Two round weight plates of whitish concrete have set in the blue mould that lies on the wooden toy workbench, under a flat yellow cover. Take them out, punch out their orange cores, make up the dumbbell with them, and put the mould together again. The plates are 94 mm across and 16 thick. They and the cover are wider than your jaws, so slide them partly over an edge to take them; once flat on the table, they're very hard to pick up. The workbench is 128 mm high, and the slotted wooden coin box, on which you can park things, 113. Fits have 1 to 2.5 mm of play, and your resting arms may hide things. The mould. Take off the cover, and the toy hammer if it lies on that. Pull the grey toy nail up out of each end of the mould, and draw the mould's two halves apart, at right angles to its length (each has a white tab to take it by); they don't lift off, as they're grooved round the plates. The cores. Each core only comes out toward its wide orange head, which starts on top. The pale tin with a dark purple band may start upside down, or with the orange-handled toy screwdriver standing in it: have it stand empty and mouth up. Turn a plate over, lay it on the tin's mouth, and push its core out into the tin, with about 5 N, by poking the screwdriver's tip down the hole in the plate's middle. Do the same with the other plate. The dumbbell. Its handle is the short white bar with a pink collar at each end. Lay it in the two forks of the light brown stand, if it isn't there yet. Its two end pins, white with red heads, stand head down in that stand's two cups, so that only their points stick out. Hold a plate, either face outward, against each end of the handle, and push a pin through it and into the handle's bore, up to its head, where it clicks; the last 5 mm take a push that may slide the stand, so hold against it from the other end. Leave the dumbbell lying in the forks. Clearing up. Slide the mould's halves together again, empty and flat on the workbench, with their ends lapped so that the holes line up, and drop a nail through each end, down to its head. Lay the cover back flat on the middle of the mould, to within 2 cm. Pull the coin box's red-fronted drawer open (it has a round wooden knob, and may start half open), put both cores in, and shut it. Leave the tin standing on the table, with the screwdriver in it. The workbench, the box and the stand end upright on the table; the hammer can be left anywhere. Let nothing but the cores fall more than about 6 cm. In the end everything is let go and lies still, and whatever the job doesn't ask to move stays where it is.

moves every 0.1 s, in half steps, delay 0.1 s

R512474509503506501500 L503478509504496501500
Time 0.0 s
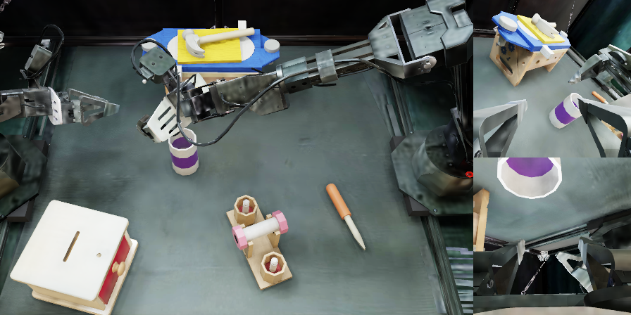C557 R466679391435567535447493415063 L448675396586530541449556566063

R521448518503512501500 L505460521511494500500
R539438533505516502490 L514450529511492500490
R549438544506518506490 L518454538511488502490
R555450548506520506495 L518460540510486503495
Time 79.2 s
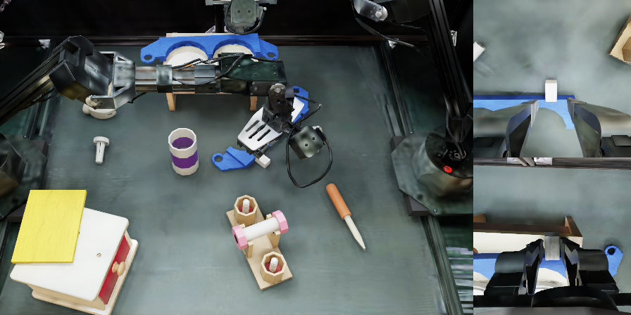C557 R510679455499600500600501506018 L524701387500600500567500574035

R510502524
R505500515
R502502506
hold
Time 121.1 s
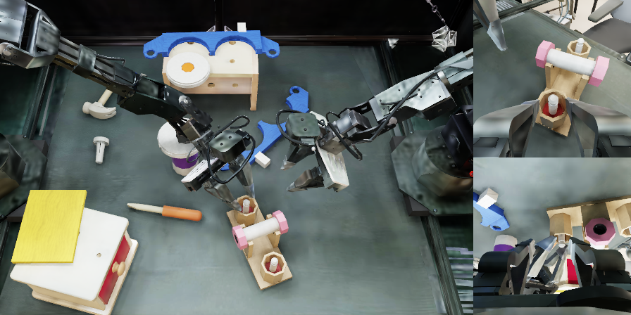C557 R533688362436576488518499402039 L515698353559559444568501573018

L510500503502498499482
L508496504501498497489
L508498504501498497489
L505496502499498498489
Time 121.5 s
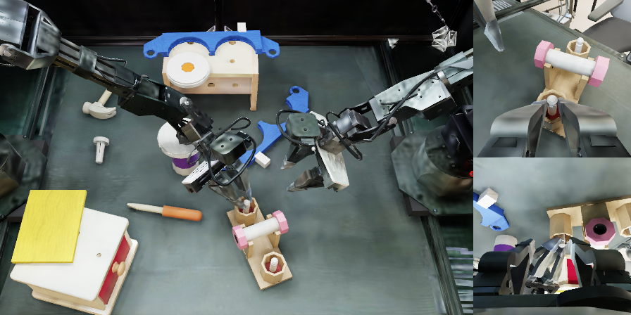C557 R533688362436576488518499402039 L515698353559559445568500573012

L505496502
L505498502
L504498501
L504498501
L503496503
L503498503
L503498503
L503496503
L503498503
L503498501
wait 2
L503496501
L503496501
L503496501
L504496499
L503498501
hold
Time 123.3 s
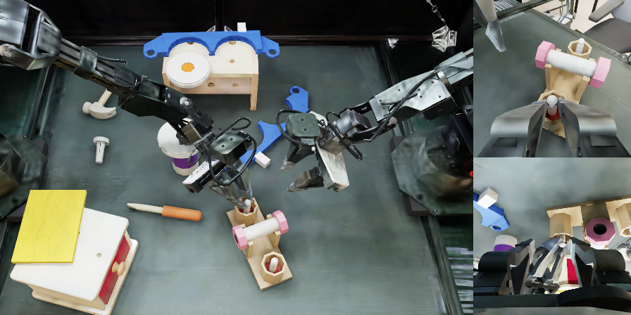C557 R533688362436576488518499402039 L516698353559559445568500574012

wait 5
R500482500504502499500 L500472500
R502464499509504497500 L502446499502502499490
R497450497516502498500 L501424497
R492448496522500501500 L503410497500502494490
R491454499527502499500 L501408497
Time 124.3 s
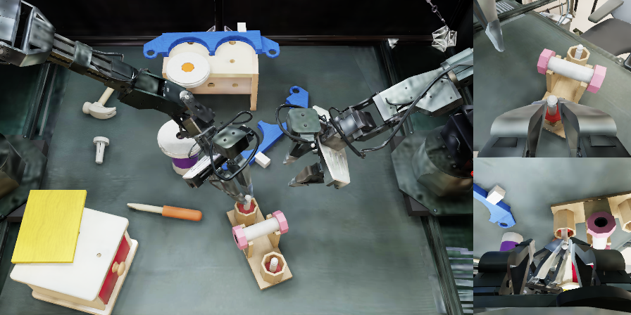C557 R533682363438578496514505401039 L516691353558560445568501574012

R487460500529504498500 L502408499
R481464500531504498500 L492416503499494503490
R475472502530506496500 L486422507494486508490
R472476504528508496500 L472438512491478516490
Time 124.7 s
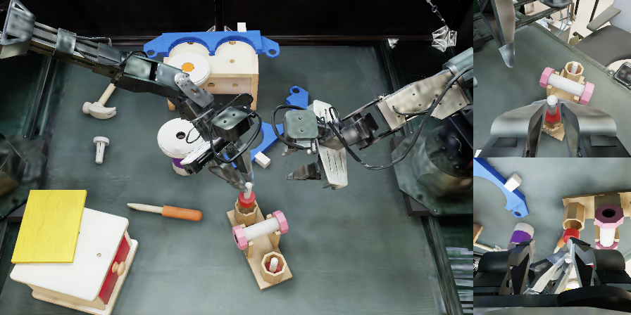C557 R531676363440579512510522403039 L515680354558561447564505576012

R470478504528508496500 L462452518490472520490
R466480506528508496500 L452466521490470525490
R463482504530508496500 L445478524488468527490
R463486504529508498500 L443486524488468527490
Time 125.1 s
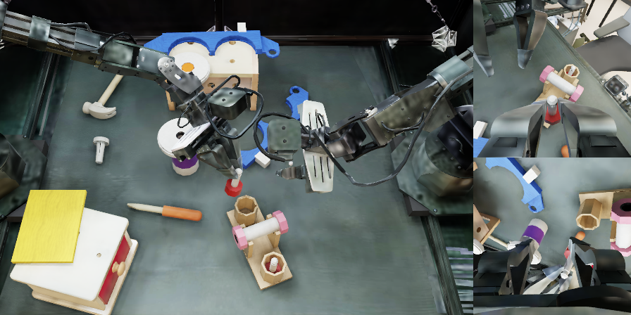C557 R525674365444578528506538408039 L508673357558566452547520586012

R465488504529508498500 L442488529488468527490
R465486504529508498500 L444490528488468527490
R463484502529508498500 L444492528488468527490
R463486502529510498500 L442498529488468527490
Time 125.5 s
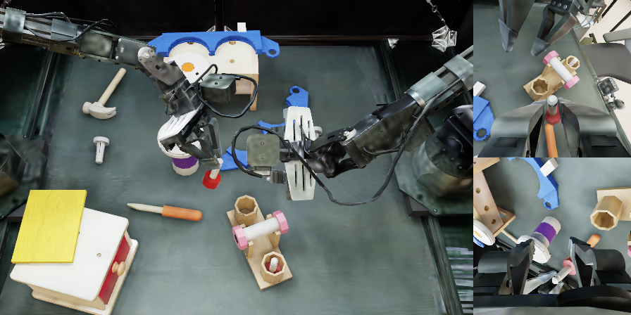C557 R520673365448573544503553415039 L500672361555572458524534591012

R465486502529510498500 L442500529489468529490
R465486504530510500500 L442504529489466529490
R463486504528508501500 L444506528489468529490
R463486502528508501500 L442512529489468529490
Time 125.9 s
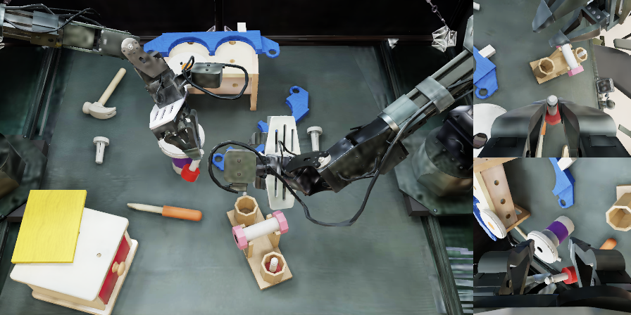C557 R514673366453566559501567426039 L491672365549579463498544590012

R463484504530508500500 L444514528489468529490
R465484504530508500500 L443518526487468530490
R465486502529508498500 L443520526487466530490
R465484504530508500500 L445524526487466530490
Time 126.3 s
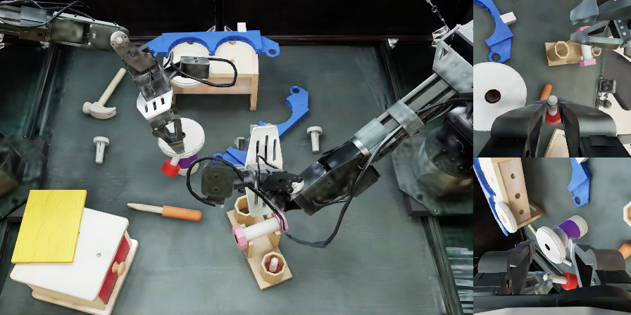C557 R508674368459556572499579438039 L482674369542584465472548583012

R465484502530508500500 L445524526487466530490
R465484502530508500500 L447528523487468530490
R465484502530508500500 L447530523487468530490
R465486504530508500500 L448532522487466530490
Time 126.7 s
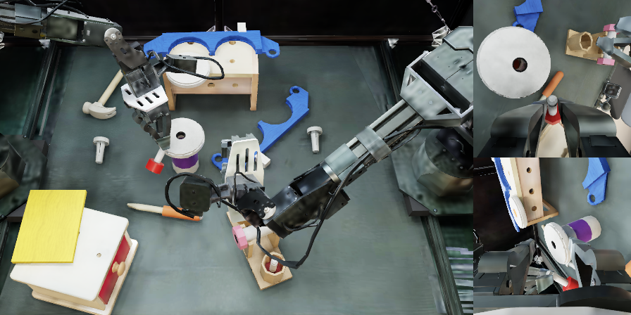C557 R502674368464544582499588453039 L474678373534588466448548571012

R465486504530510500500 L448536522488466532490
R468488505529510503500 L448536522488466532490
R468488507529510503500 L448538520486466532490
R471490508530510502500 L449542518486466532490
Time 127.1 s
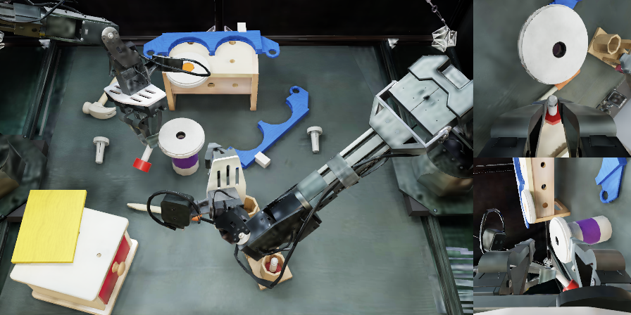C557 R496676368469530590500595469039 L466683376526590465427542554012

R474494509530510502500 L449546518487468534490
R479498507530510502500 L449548518485468535490
R483500506529510503500 L449548518485466535490
R488502508529510503500 L449548518485466535490
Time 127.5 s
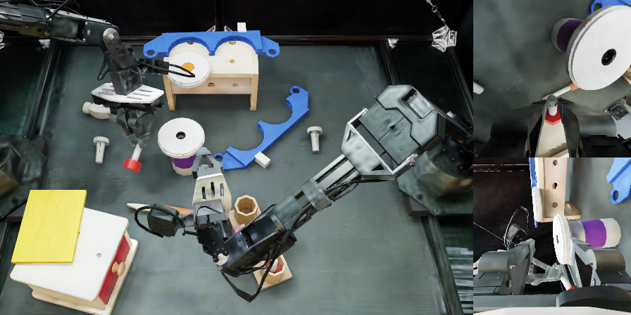C557 R492680369475514596502599486039 L460689380517591461411531534012

R490502508527510503500 L450548515485466535490
R492512520518506504500 L450550513485466535490
R492516532511504507500 L451550513485466535490
R494502525505504507500 L464536506490478525490
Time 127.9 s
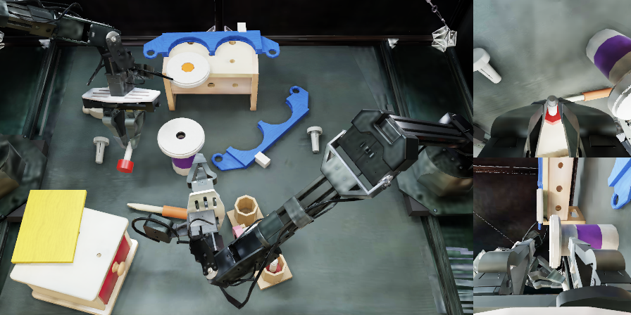C557 R491687372478504597503600497039 L453696383509590457402516513012

R493496528505502507500 L470538504489478523490
R492490526503500508500 L471540502490478525490
R493490524503500508500 L472538504489478523490
R495486523502502506500 L478536499493486515490
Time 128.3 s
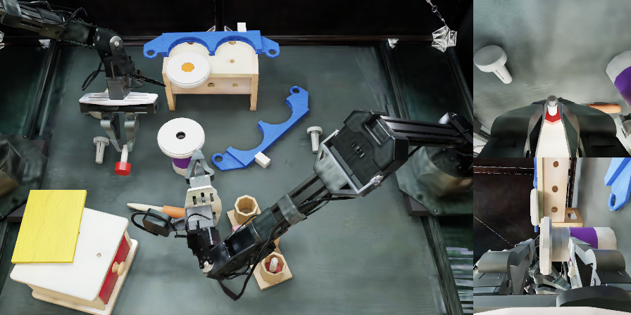C557 R490689376479503598503600498039 L450701384505588453400506500012

R498482520502502506500 L483532495495492510490
R500480517502500506500 L485530495496496508490
R499480515502500506500 L485526495496496508490
R498480520502502506500 L486526496498496507490
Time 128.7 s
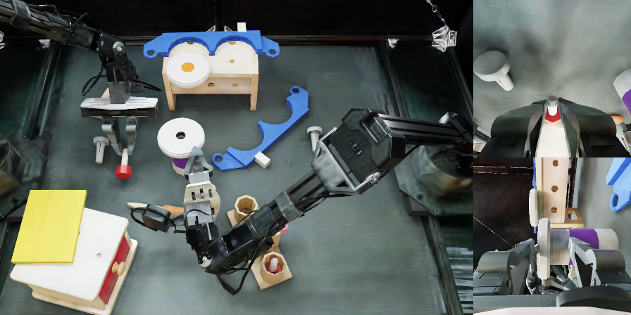C557 R489689378478502598502600499039 L450705385505588452400504497012

R499482522 L485524495498498505490
R502482523 L485526495498498505490
R502482516 L485518495498500505490
R501480510 L483514493498500507490
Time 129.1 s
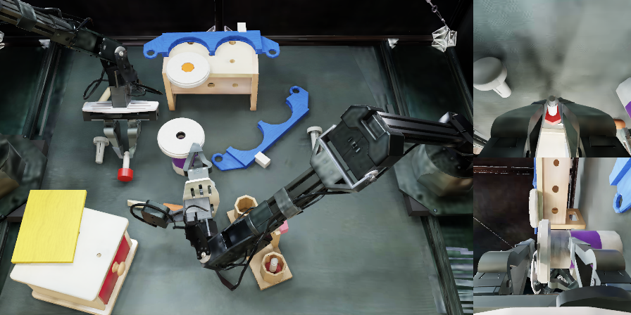C557 R489689379479501598502600499039 L450708385505588452400503496012

R501480510 L483508493498498505490
R501482510 L483508493
R501480510 L483508495
R501480510 L486506496
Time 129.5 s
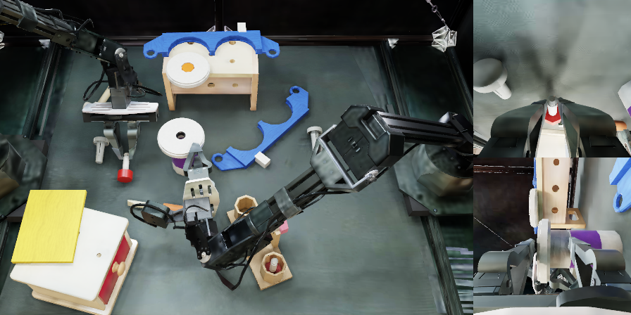C557 R489689379479501598502600499039 L450708384505587452400503496012

R501480510 L488506496
R503482509 L490504497
R501480510 L492504496
R503482509 L496502499
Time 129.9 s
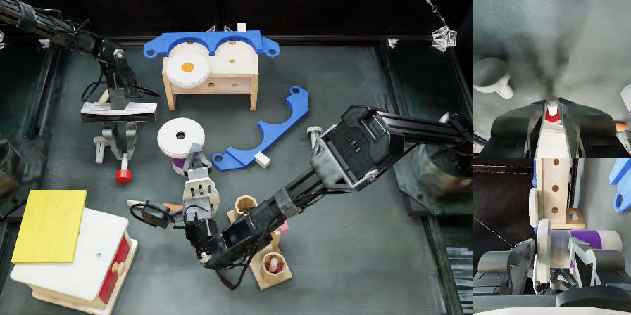C557 R489689379479501598502600499039 L449708384504587451400502495012

R503482509 L495502498
R503482509
R501480510
R503480509
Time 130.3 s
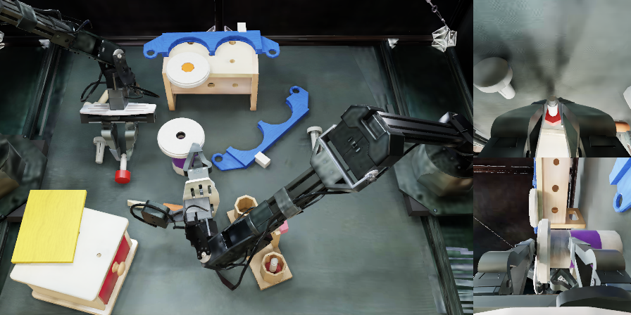C557 R489689379478501598502600499039 L448708384504587451400502495011

R501480510
R501480510 L500500500500502500533
R503482509 L502500499500502500533
R501480510 L504498499500500500525
R503482509 L506498500500498500506
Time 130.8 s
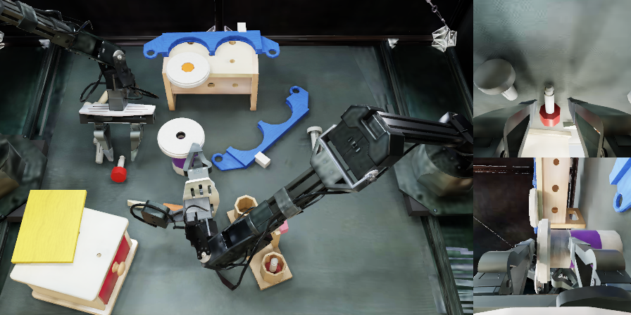C557 R489689379478501598502600499039 L448709384502587451400501496043

R503482509 L504498501
R501480510 L504498501
R501480510 L504498501
R503478509 L502472499504500499500
R503474508 L502448499508500499500
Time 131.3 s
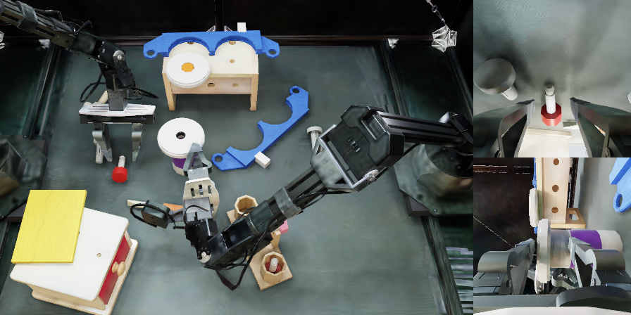C557 R489689379478501598502600499039 L447708384502587451400500495043

R503470508499502504508 L504442499525500498500
R505468507499502504508 L508452497537502498500
R503468508500502506505 L506466487544504497500
R504468505500502506500 L501476478544502499500
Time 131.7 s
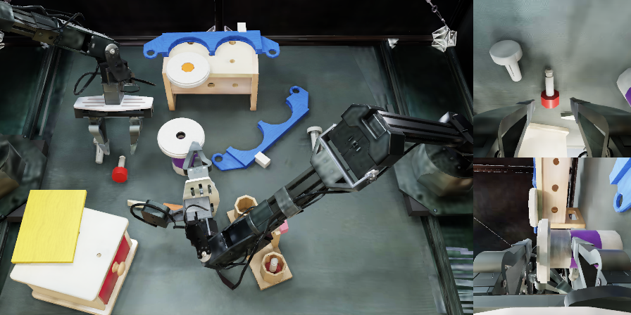C557 R489689380478502598502600499047 L448700383502595467400500494043

R504468505500502506500 L500488475544502499500
R504468505500502506500 L499496473544504499500
R499470503500498506500 L499504473544506499500
R498470501500496506500 L501510474544506499500
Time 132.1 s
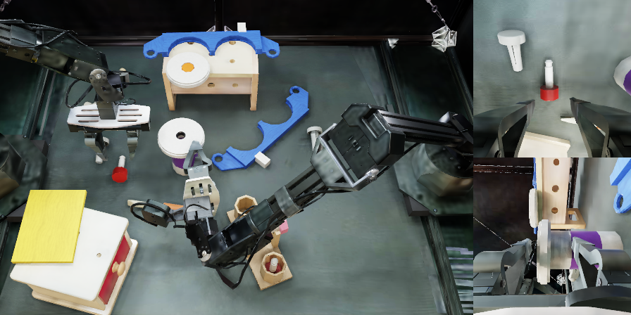C557 R489689380478502598503600499047 L449699377501600494400500494043

R493472498500492506500 L501516478543504502500
R492474496500492506500 L498522484543504502500
R492474496501492508500 L497532492543504502500
R492474494501492508500 L497536499539506503500
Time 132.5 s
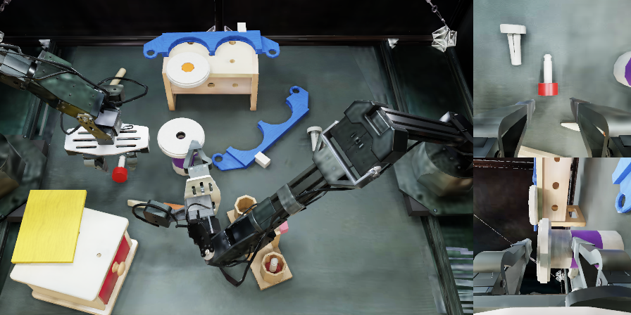C557 R488689380474502597504600499047 L449702373500598520400502493043

R494472494501494508500 L498528505527506503500
R495472493500494506500 L496524508514506504500
R496472495500496506500 L496522508507502502500
R496474495498496507500 L496522506
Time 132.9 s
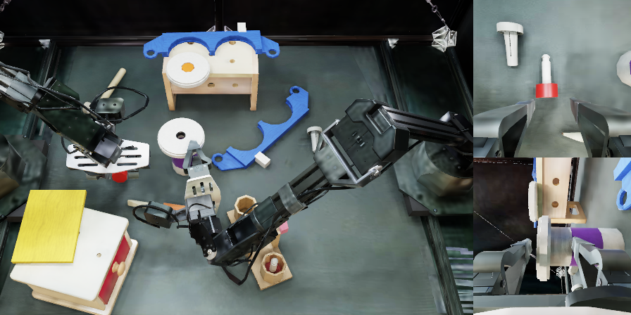C557 R488689380472502596504600499047 L450706373500595530400502495043

R498474494501496508500 L496522506
R498472494501496508500 L495522504
R497480492500496506500 L497520503
R497488492 L495518504
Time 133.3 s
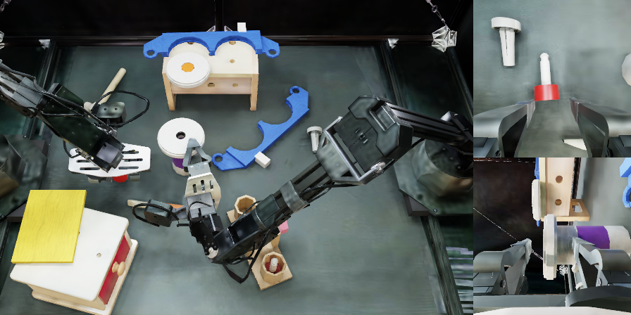C557 R487687380470501595501600499047 L450709373500595531400502495043

R499496496 L495512504
L495508504
L495506504
L493506505
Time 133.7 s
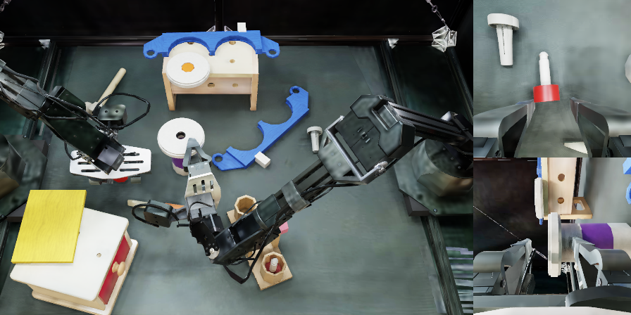C557 R487686379469501595500600499047 L450710373500595531400502495043

L495504504
L493504505
L495502504
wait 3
R500506500 L499500504
R501512502 L498500507
R501512502 L498500507
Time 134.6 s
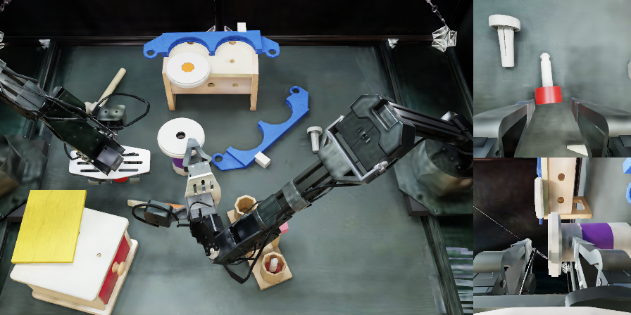C557 R487686379469501595499600499047 L449711374500595531400501496043

R503510501 L500500506
R501510502 L500498506
R501510502 L499500504
R501508502501500497460 L499498504500500500472
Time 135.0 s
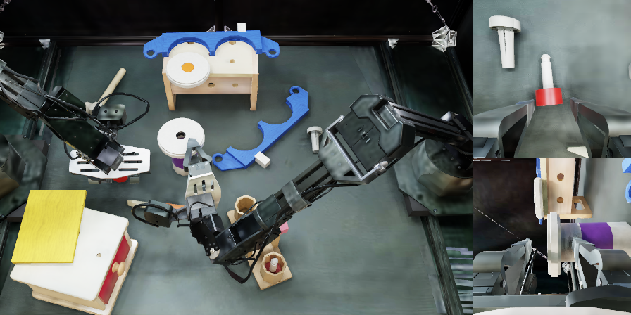C557 R487686379469501595499600499047 L449711374500595531400501495043

R501508502501500497460 L501498502500500500472
R501508502501500497467 L501498502500500500484
R501508502501500497485 L500498500500500500487
R503508501501500497485 L500498500500500500487
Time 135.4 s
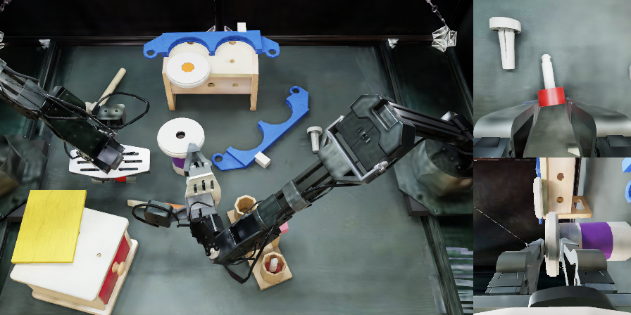C557 R487686379469501595499600499016 L449711374500595531400501495030

R503508501501500497485 L500498500500500500487
R501486502492502503490 L503498497
R502464499484502508490 L504498492
R503452497472504518490 L504500492
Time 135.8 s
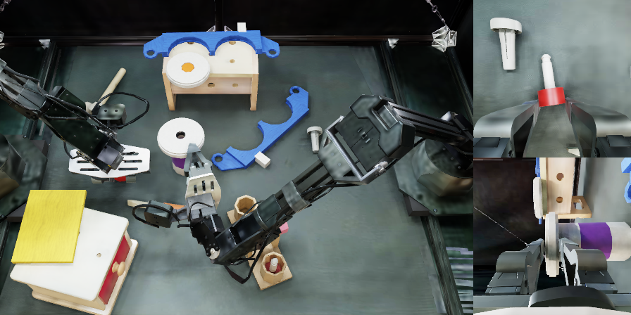C557 R487686379469504595499600496016 L448711374499595531400501495030

R503444497464504525490 L504500492
R507440489460504531490 L507474491501504496490
R509440484461504533490 L511450488500508494490
R515450478461504533490 L526436476502516487490
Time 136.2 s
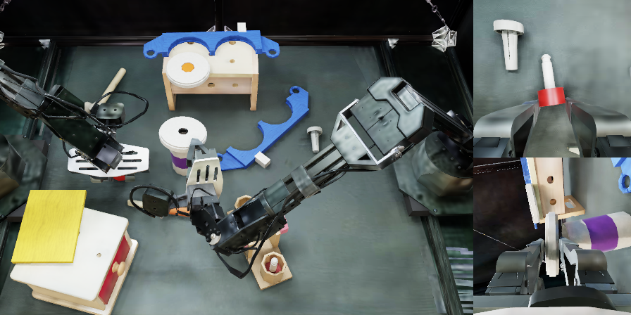C557 R489681378471520593485596475016 L448708374500595532400501497030

R520460472460504531490 L539436467502520482490
R520466467460504531490 L554442454503524480490
R522470467460504531490 L561446449505528477490
R523472469460504531490 L566452445504530475490
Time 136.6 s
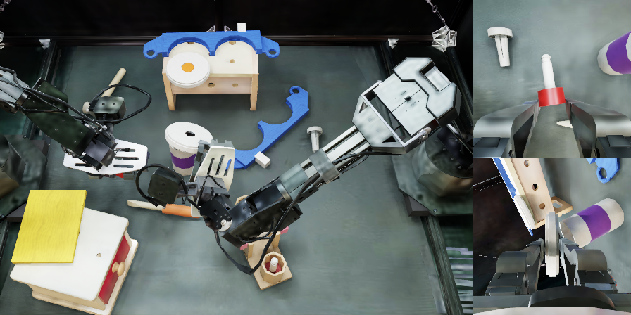C557 R493679373469536588470584454016 L454699369513593533401510510030

R523474469460504531490 L567454443504530475490
R523476469460504531490 L572456441503528473490
R520476467460502531490 L572458439503528473490
R520480467460502531490 L572458439503528473490
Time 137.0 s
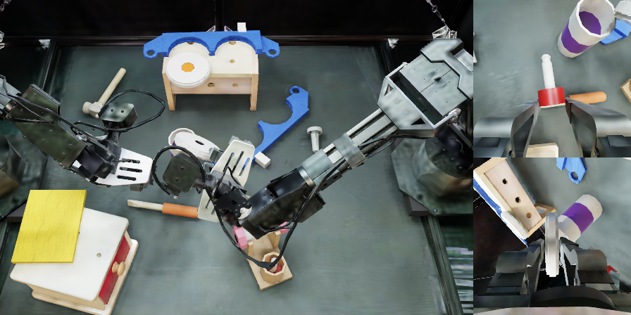C557 R497678368464551578456565438016 L465692360531589532407523527030

R522480467462502530490 L572462439504528475490
R522482467461504528490 L574462438506528475490
R520482467463502528490 L571464443505526477490
R513482476473500520490 L552472456502520482490
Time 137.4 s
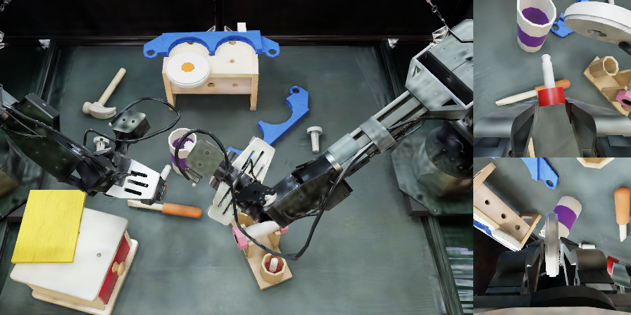C557 R502678363457561567445541427016 L476687351547583529416533543030

R510482480477500519490 L548476466501516485490
R510484481477502519490 L547478471501516485490
R510486481478502516490 L546476473502516487490
R507484483484500514490 L538480476500512489490
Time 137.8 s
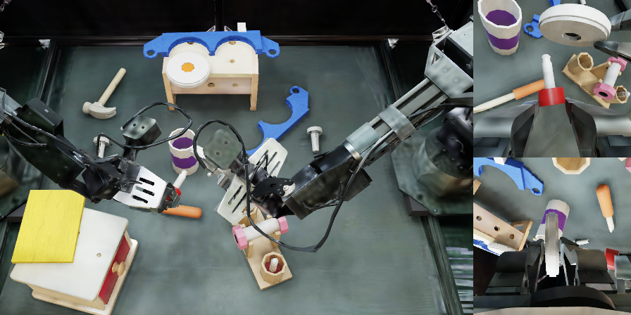C557 R504678361453565560441528424016 L481684348555580526422537550030

R507484483486500514490 L535482484500510489490
R505484485485500512490 L530484489501510491490
R504484486485498512490 L531484491499510492490
R504486488487498511490 L530484496500508494490
